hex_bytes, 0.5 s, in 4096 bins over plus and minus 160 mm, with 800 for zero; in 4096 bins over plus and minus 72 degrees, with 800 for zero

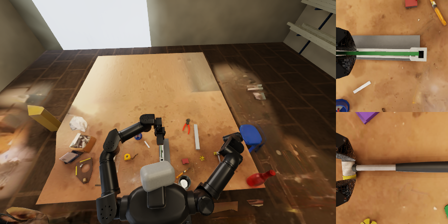R 508 1221 460, -17 99 -1, -98 -17 -5, 32. L -69 1015 514, 0 100 1, -100 0 -9, 5. Camera 1307, 0 78 63, 100 1 0

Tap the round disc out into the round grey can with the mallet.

800800800800800800A4782C7FE8527FD7AB7FAFFF
